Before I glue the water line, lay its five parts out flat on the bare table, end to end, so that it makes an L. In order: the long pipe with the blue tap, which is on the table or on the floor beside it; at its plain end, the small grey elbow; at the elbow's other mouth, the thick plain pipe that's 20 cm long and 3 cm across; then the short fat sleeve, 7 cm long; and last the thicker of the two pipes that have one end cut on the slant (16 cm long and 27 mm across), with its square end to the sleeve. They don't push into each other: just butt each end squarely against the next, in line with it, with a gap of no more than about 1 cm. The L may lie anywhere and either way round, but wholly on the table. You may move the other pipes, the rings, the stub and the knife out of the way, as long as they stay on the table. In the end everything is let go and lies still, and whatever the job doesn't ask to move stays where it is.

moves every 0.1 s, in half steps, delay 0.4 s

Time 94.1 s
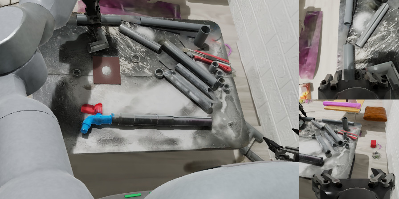C559 R627685344471559575594502535097e630643199 L508707435527594521517517403041e472620331

hold
L500472496
L501444490
L517422467494502502500
L532418444488504505500
L541444437485506507500
L537472437485506509500
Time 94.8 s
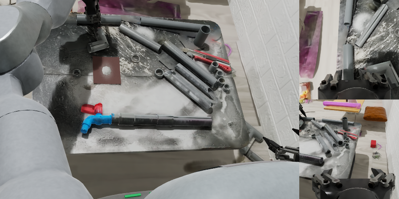C559 R627685344471559575594502535097e630643199 L507704434527594521517517403041e470619330

L531492432483506509500
L521492459490504505500
L519496459489504507500e499470508
L524500444485504509500e501462510
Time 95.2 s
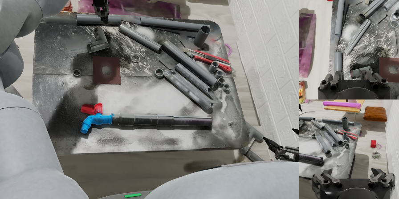C559 R627685344471559575594502535097e630643199 L513691423524596512516508402041e463614329

L529500434483506511500
L521502458489504507500
L527500458492504505500
L529500442487504507500e504470506
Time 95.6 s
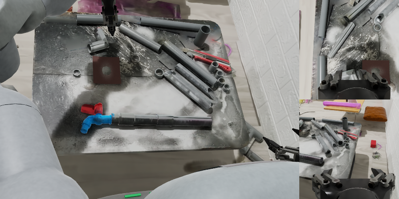C559 R627685344471559575594502535097e630643199 L517690413519598501514499401041e463611330

L533500432485506507500e505464508
L517500461493506508500
L521502458494504504500
L529502442492504505500
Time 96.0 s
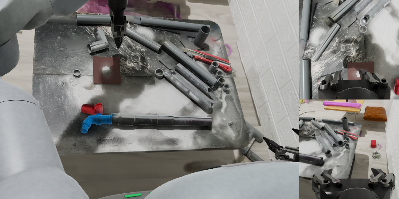C559 R627685344471559575594502535097e630643199 L522690402515599492513490401041e464607331

L525502436491504509500e539362517
L507502456495504510500e533408511
L503504458497506510500
L520504443496504506500
